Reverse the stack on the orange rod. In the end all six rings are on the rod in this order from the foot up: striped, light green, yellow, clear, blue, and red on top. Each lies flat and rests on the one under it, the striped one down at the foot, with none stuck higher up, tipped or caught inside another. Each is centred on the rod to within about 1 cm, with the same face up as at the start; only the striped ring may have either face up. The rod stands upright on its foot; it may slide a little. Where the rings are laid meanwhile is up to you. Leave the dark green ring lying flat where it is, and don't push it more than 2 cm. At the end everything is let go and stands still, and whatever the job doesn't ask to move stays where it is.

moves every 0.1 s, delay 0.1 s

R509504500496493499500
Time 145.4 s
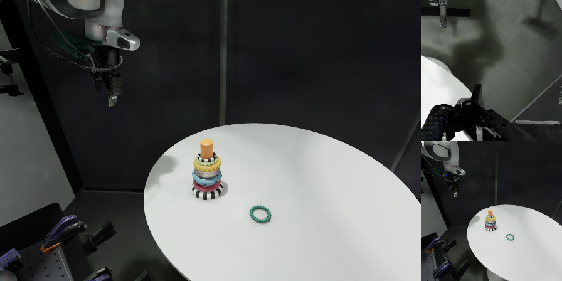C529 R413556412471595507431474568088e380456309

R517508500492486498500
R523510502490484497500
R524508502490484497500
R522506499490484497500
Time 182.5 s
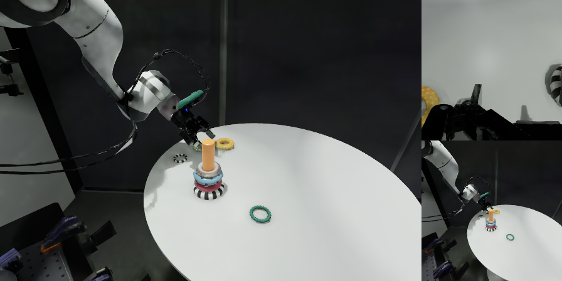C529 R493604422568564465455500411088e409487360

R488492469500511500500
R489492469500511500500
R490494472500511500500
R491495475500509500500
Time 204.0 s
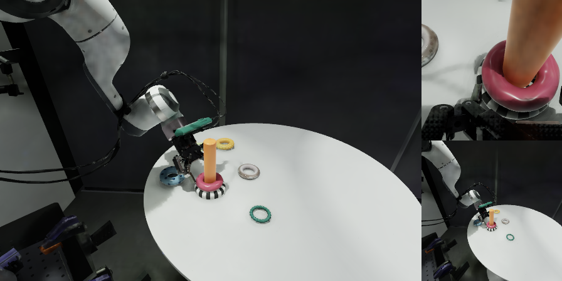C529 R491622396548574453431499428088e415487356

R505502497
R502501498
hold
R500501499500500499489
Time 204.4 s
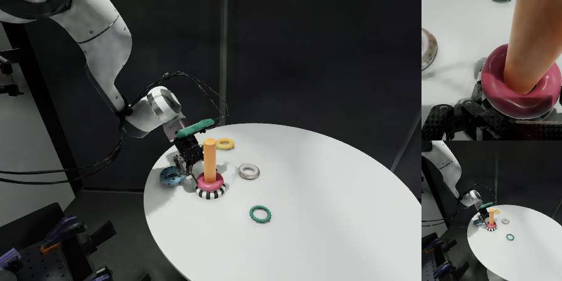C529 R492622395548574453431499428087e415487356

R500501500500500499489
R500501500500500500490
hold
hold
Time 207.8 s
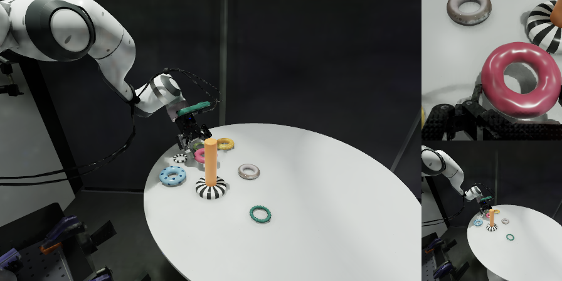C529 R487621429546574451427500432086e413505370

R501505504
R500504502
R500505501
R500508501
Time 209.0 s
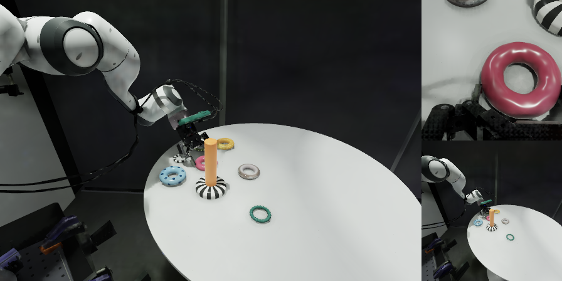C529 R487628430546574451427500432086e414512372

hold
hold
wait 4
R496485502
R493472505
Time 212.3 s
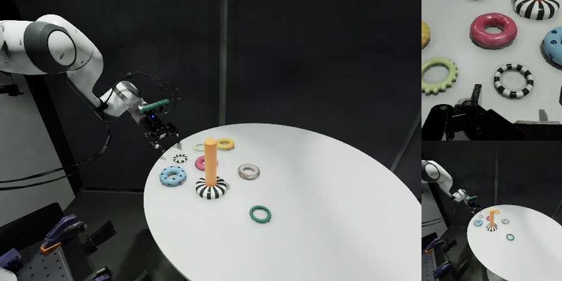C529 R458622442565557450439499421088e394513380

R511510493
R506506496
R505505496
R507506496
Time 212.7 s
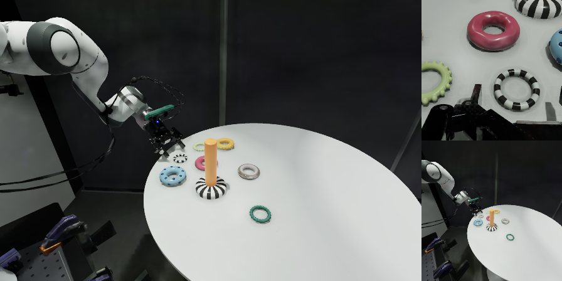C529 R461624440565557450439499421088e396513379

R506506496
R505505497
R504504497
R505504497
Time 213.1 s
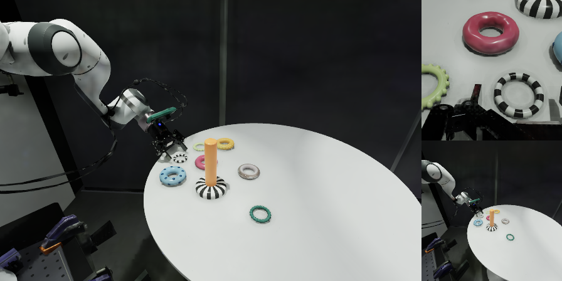C529 R463626439565557450439499421088e397514379

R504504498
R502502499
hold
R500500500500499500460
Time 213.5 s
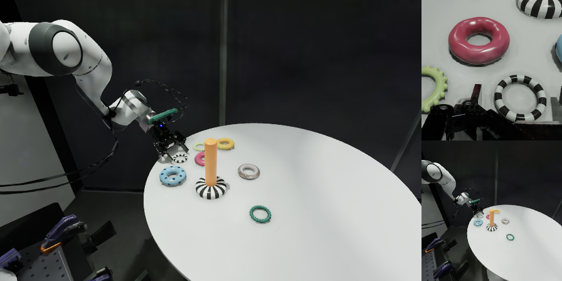C529 R464627438565557450439499421088e397514379

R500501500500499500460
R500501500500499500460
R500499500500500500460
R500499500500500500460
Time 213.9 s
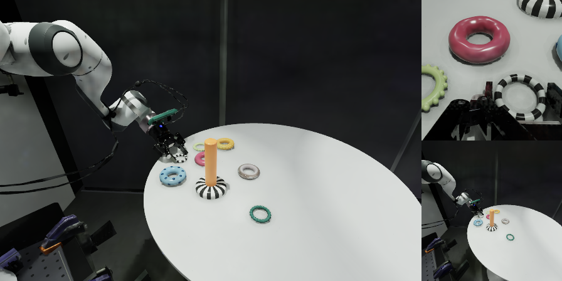C529 R464627438565557450440499420059e397514379

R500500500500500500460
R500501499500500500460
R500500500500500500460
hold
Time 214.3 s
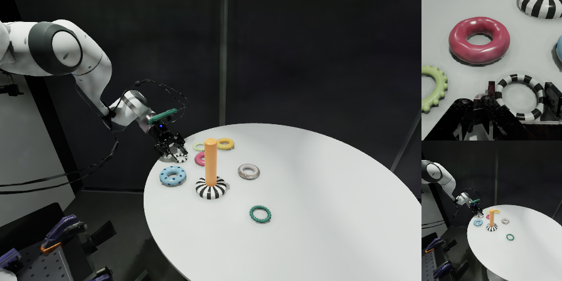C529 R464627438565557450440499420059e397511378

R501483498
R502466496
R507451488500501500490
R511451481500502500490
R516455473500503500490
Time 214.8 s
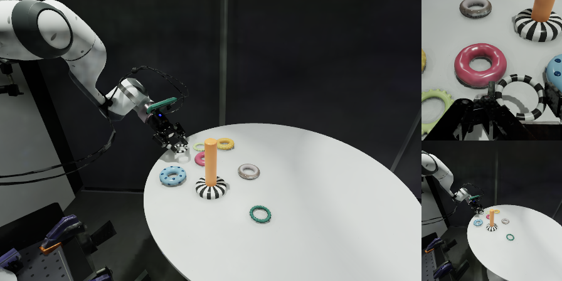C529 R467610434565557450439500421059e397500373

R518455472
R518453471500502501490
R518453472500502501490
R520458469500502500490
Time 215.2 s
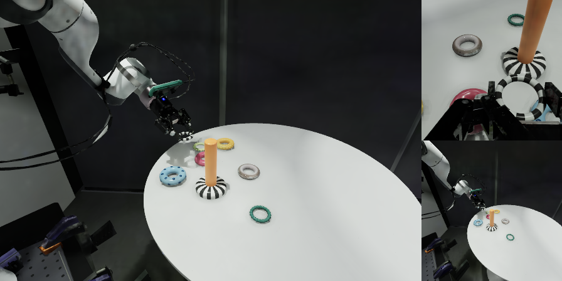C529 R476587421562557447435500424059e398484362

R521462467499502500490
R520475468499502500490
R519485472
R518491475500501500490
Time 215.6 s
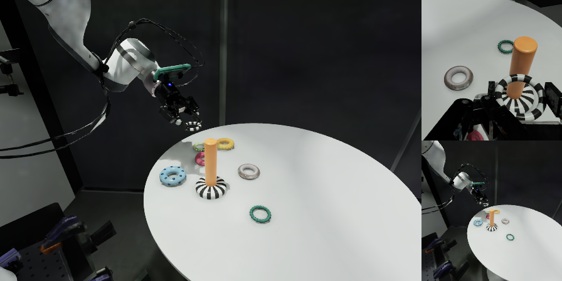C529 R484578410561557445433499426059e399476353

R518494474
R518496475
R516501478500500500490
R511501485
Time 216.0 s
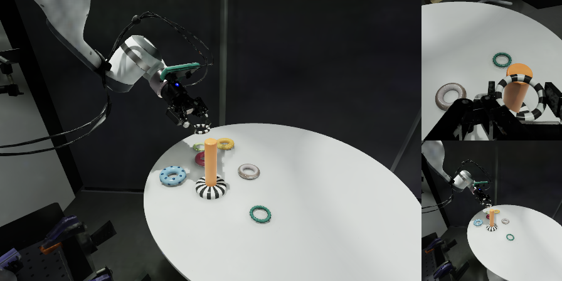C529 R491576399560557444432499427059e400473348

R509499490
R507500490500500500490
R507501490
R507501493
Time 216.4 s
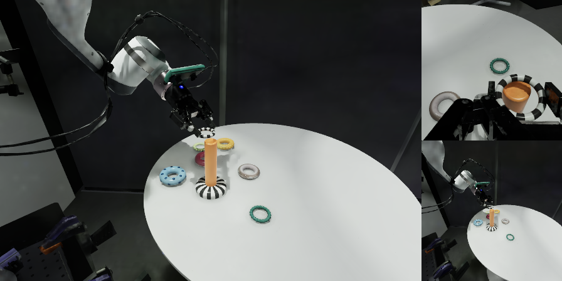C529 R494577394559558443431499427059e401472347

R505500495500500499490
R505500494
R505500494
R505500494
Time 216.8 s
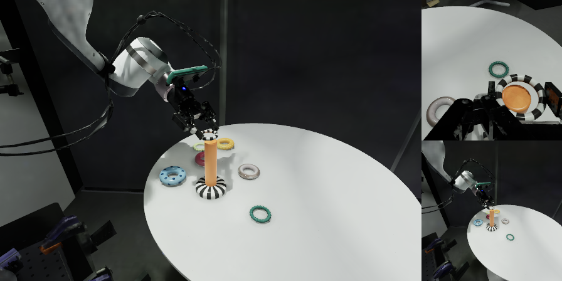C529 R496577392559557443431500428059e402471346

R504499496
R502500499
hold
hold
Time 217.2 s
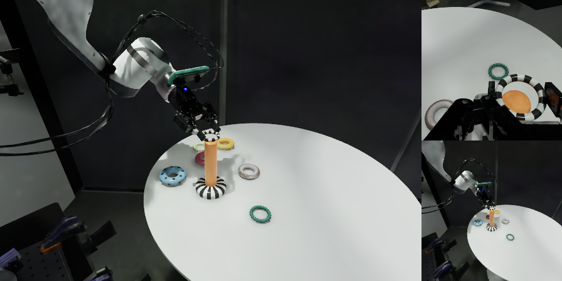C529 R497577391559557443431500428059e402471346

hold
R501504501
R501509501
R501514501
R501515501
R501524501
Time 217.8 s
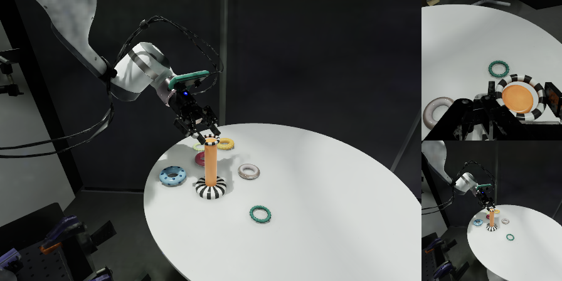C529 R497581391560557443431500427059e403473348

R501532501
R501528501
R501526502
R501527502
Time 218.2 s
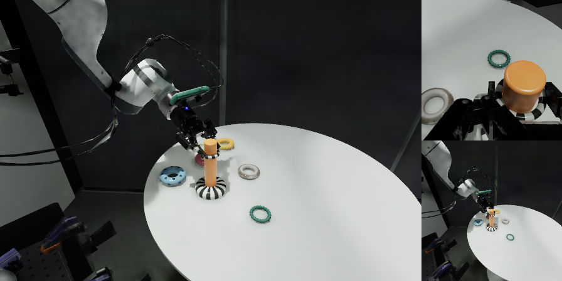C529 R496593391560557443431500427059e406478353

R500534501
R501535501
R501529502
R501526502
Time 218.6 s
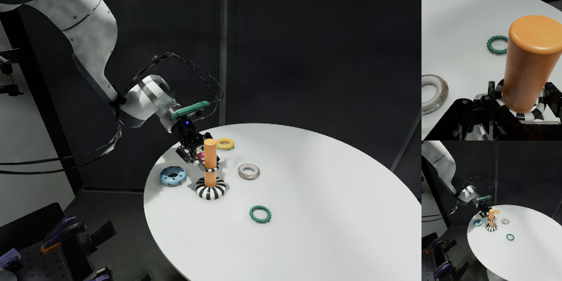C529 R496608391559557443431500427059e408484358

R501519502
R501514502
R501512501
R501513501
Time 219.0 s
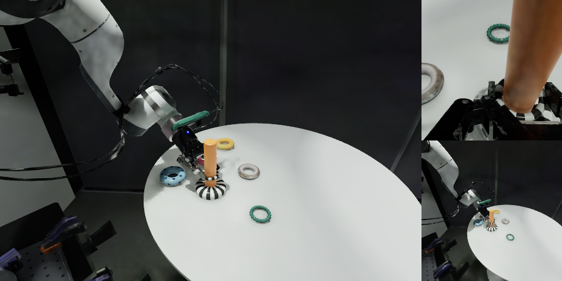C529 R496614391560557443431500427059e410488361

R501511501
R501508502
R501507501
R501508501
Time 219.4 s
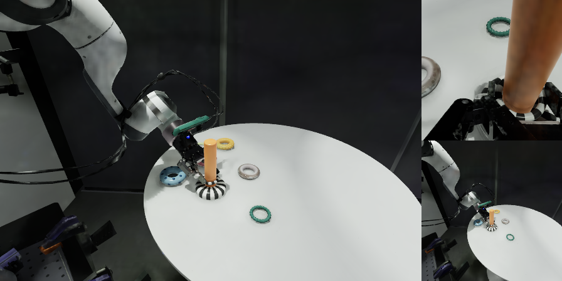C529 R495617391560557443431500427059e410490362

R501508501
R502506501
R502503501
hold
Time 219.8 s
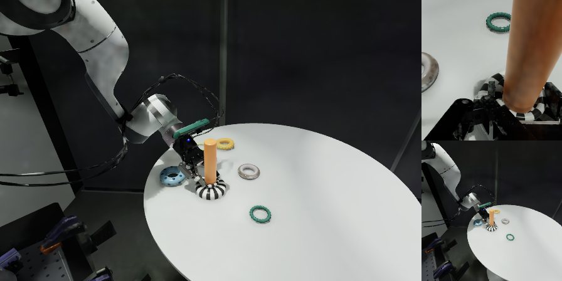C529 R496620391560557443431500427059e411492363

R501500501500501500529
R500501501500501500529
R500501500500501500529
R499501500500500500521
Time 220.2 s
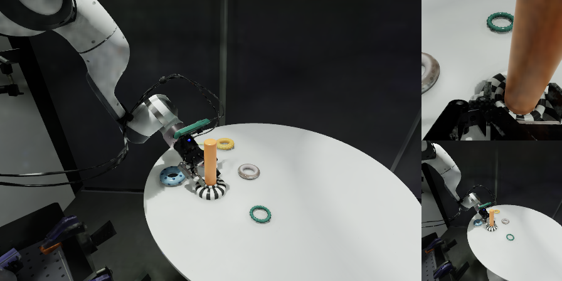C529 R496620392559557443431500428076e411492363

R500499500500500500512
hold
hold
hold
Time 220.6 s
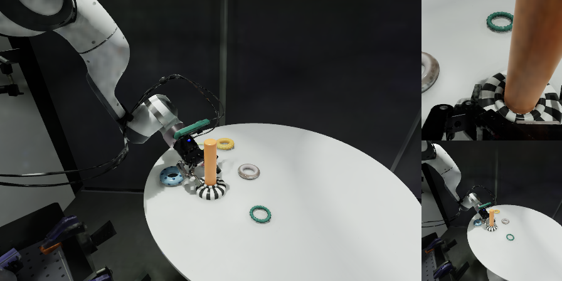C529 R495620392559557443431500428087e410492363

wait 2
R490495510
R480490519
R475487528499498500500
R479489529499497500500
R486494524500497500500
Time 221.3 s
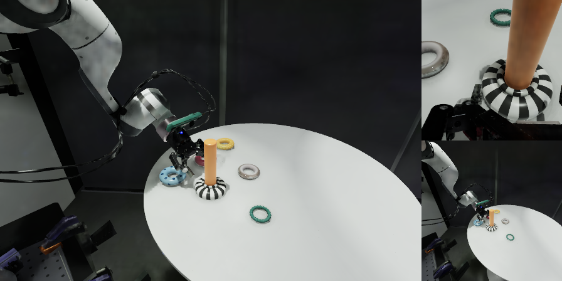C529 R487615402561557445433500426087e407491364

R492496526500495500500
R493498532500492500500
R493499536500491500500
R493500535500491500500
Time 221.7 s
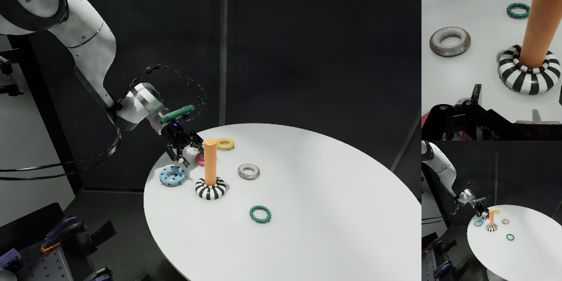C529 R483614414566557451441499419087e404492367

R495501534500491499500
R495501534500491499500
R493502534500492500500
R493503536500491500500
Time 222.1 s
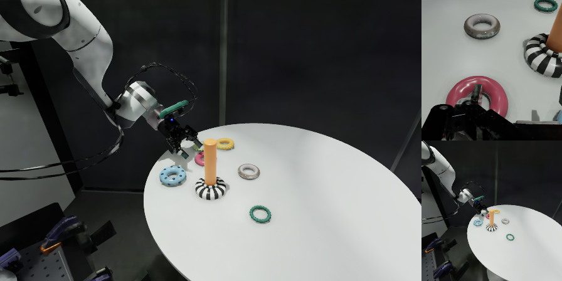C529 R480614428572557460451499413087e402496370

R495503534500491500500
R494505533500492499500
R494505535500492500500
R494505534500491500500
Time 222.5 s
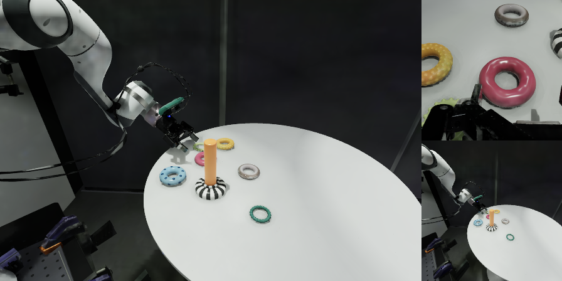C529 R477615444576557470464499407087e400501373

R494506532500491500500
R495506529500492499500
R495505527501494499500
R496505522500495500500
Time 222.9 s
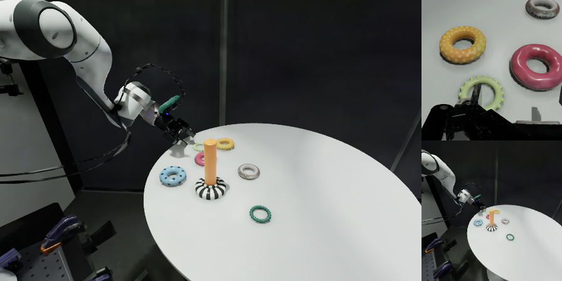C529 R474617455579557478474499403087e399506376

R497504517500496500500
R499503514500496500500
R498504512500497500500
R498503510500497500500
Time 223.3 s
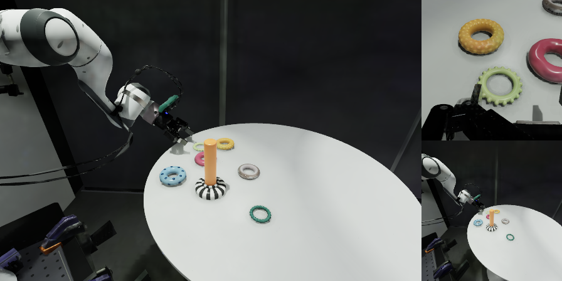C529 R473618460580557482478499402087e399509377

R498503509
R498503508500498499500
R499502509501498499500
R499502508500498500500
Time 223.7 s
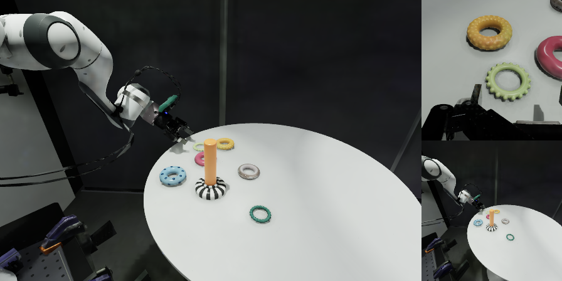C529 R473618463581557484481499402087e398510378

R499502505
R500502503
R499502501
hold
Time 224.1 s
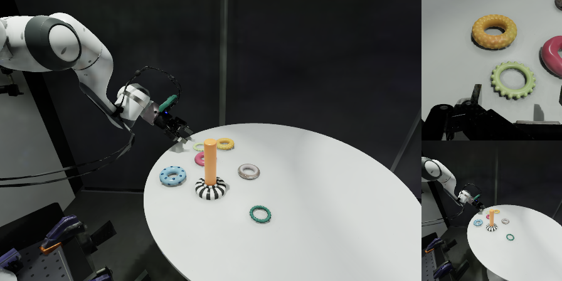C529 R472619464580557485482499402087e399512378

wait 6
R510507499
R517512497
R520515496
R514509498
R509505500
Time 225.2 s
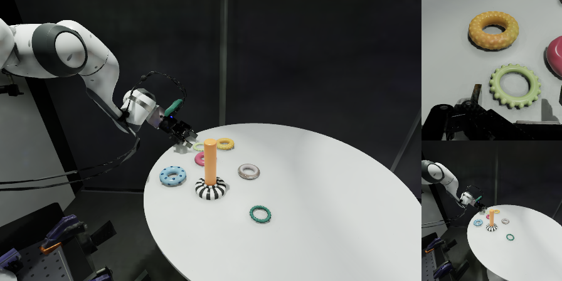C529 R479624462580558484481499402087e401515379

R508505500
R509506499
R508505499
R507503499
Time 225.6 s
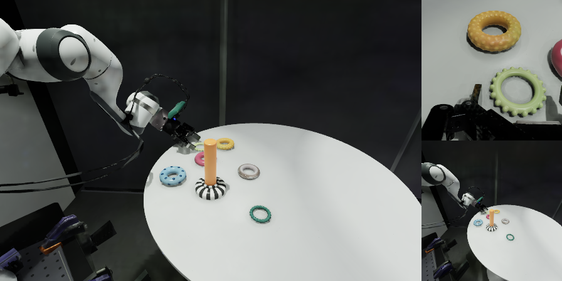C529 R482626462580558484481499402087e402518379

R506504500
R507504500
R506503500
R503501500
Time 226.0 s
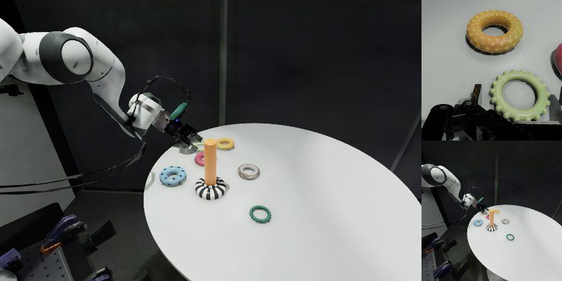C529 R484628462580558484481499402087e403519379

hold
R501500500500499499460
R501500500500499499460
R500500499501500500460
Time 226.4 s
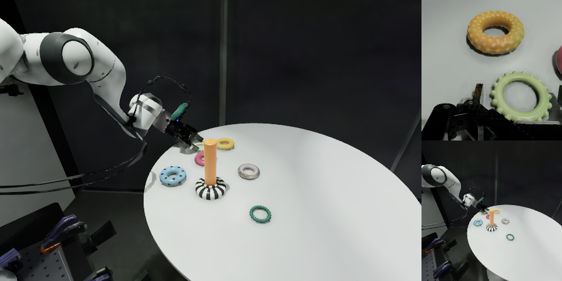C529 R484628462581557485482499402074e403519379

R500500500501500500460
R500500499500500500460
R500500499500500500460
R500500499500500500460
